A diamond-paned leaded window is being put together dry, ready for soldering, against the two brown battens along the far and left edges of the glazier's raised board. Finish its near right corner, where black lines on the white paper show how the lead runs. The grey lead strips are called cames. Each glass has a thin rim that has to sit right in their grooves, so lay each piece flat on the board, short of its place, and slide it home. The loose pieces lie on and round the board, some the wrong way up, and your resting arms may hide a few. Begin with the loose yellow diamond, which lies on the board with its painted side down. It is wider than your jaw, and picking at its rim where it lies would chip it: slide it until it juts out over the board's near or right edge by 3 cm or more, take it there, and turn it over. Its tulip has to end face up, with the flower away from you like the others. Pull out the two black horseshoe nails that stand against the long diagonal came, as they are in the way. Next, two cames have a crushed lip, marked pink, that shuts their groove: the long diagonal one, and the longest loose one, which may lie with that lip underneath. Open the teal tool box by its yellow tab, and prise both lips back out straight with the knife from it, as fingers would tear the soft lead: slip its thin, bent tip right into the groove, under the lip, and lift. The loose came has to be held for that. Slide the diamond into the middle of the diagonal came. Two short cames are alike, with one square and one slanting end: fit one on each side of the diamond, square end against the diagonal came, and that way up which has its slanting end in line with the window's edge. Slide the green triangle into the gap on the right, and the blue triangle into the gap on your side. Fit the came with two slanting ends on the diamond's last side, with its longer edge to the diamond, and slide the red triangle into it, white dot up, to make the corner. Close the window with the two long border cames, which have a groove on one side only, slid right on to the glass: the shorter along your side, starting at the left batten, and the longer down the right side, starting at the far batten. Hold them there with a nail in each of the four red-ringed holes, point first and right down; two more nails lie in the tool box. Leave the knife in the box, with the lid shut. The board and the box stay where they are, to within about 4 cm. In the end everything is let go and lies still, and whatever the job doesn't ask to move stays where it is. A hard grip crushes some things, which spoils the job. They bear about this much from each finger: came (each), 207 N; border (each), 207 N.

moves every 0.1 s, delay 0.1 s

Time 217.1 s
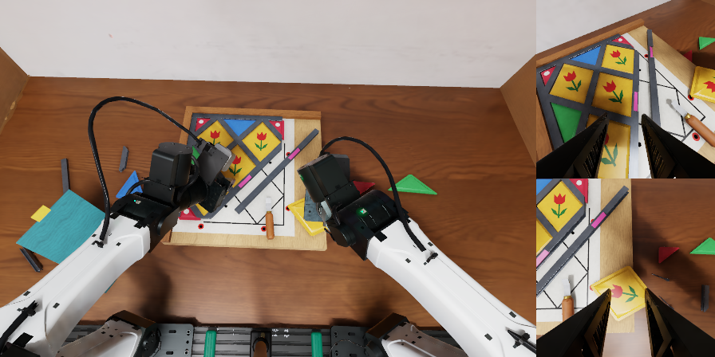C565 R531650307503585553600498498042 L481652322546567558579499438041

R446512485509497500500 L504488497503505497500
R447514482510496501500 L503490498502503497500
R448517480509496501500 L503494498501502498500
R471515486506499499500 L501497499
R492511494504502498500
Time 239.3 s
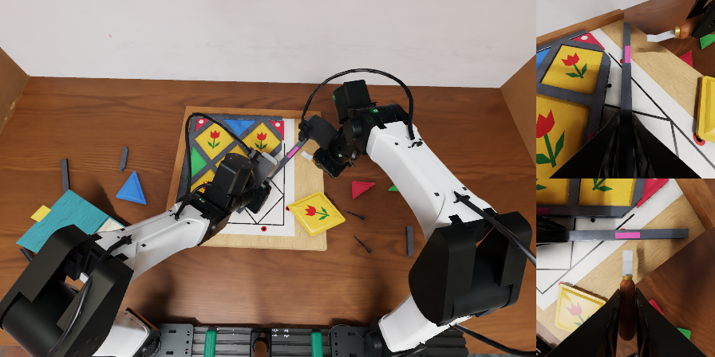C565 R536654332476595522564499577018 L504666327549565558577499436015

R508511492494499498490 L501506497
R508517492493499498490 L501506497
R508519491492500498490 L501506497
R508519491492500498490 L501506497
R508520491492500498490 L501506497
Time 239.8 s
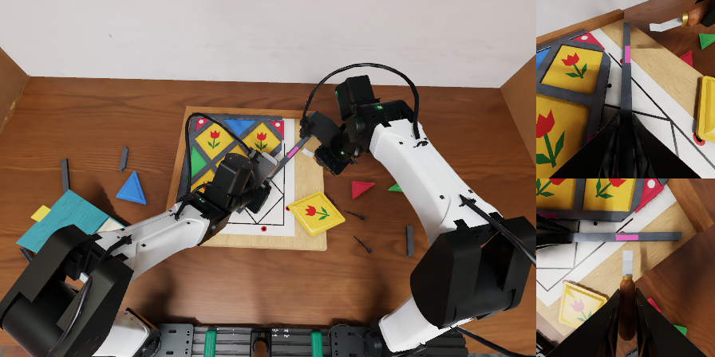C565 R536652333476594523564498577018 L504666327549565558577499436015

R506519493493500498490 L501506497
R504518493494499498490 L501506497
R503517494494499498490 L501506497
R502515494495500499490 L501506497
R502511495496500499490 L501506497
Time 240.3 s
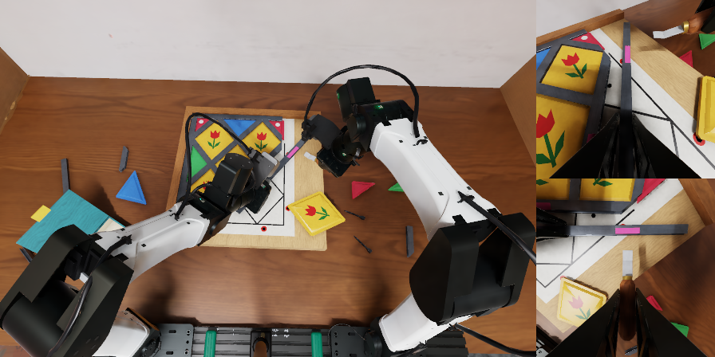C565 R537654331477595519564500577018 L504666327549565558577499436015

R501506497 L501506497
R501502499 L501506497
L501506497
L501506497
L501506497
L501506497
L501492497
L501478497
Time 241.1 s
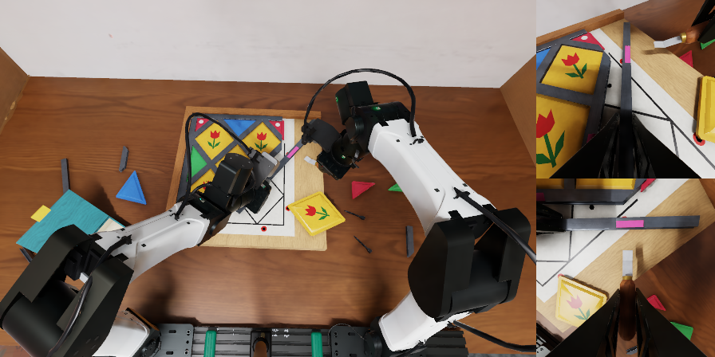C565 R538656330477596516564502577018 L504666327548566558577499436015

L496466497
L492458499501502498490
L481459505504503497490
L472460510506503495490
L466460515509502494490
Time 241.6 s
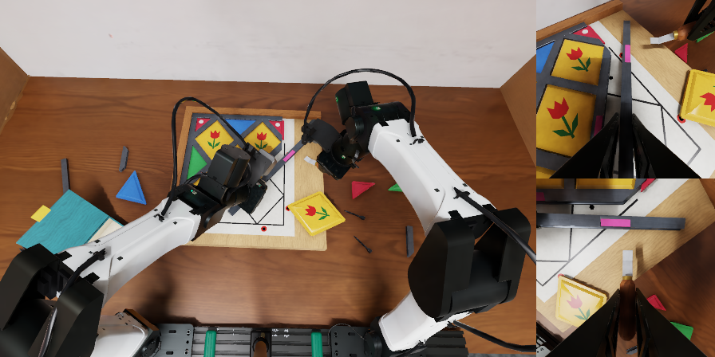C565 R538656330477596516564502577018 L500661323546573550576497435015

L462465516510502494490
L461469517512502494490
L459470519514501495490
L456476522515498496490
L459482521515497497490
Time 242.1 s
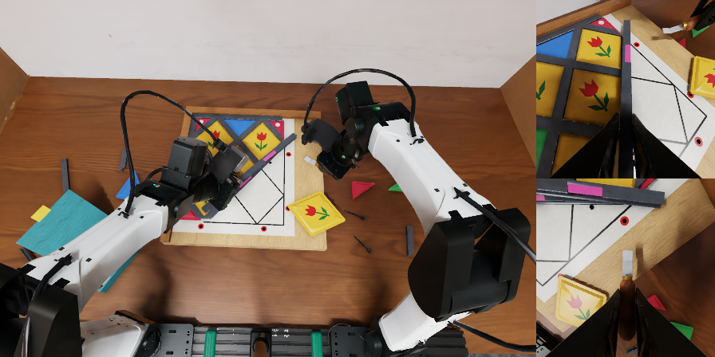C565 R538656330477596516564502577018 L485660324551572547574492433015

L471486515513500497490
L477487512512501498490
L482485511511500498490
L486488511510500499490
L489490511510500499490
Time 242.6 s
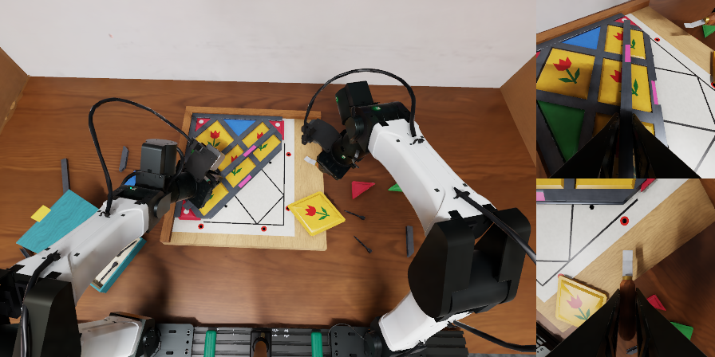C565 R538656330477596516564502577018 L474662327552569551574494433015

L490492512510499499490
L491492511509499499490
L492490511508498499490
L492489510507498500490
L493491510507498500490
